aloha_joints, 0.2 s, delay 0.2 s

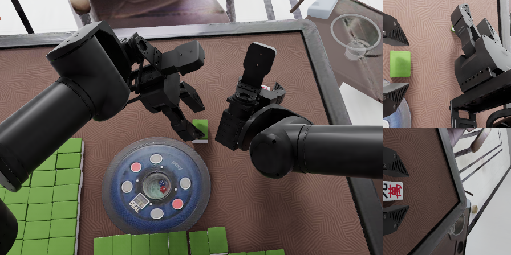R joints -82 -23 117 -81 -123 -27 -69, 651 -172 58, 71 -36 -60, -45 -89 0, 49. L joints -79 17 -86 -52 27 22 -65, 562 -15 55, -5 -51 -86, -100 9 0, 62. Camera 161 28 752, 49 -3 -87, -7 -100 0
[-1.373, 0.291, -1.508, -0.913, 0.474, 0.382, -1.133, 0.58, -1.427, -0.403, 2.043, -1.409, -2.138, -0.470, -1.205, 0.45]

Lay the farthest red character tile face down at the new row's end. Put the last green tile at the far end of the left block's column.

[-1.344, 0.257, -1.511, -0.840, 0.464, 0.341, -1.120, 0.58, -1.388, -0.376, 2.051, -1.353, -2.136, -0.483, -1.175, 0.45]
